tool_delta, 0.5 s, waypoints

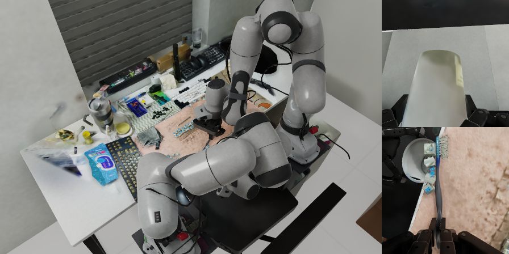R 106 1154 894, -1 100 -1, -86 0 52, 9. L 85 1256 789, -49 53 69, -82 -1 -57, 80. Camera 1176, 0 77 64, 100 0 0

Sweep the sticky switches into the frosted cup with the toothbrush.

R512474471500499499491 L500492501500500500459
